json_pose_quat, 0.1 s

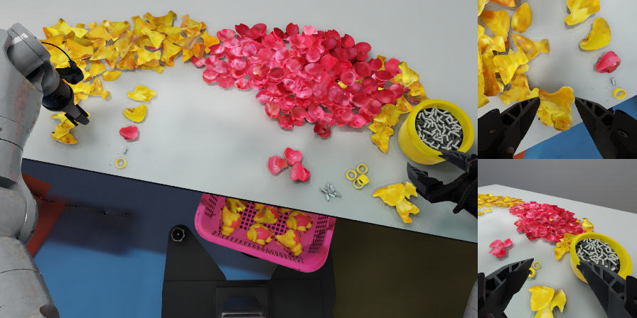R 359 -397 148, 75 33 -57, 38 -92 -4, 79. L 505 432 65, -1 0 -100, -66 -75 1, 55. Camera 129 1 853, 32 1 -95, 1 -100 -1
{"right": {"position": [0.359, -0.397, 0.148], "rotation": [0.107, -0.871, -0.165, -0.451], "gripper": 0.079}, "left": {"position": [0.505, 0.432, 0.065], "rotation": [0.002, 0.935, -0.356, -0.003], "gripper": 0.055}}

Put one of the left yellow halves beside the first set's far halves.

{"left": {"position": [0.509, 0.422, 0.065], "rotation": [0.000, 0.932, -0.363, 0.001], "gripper": 0.015}}
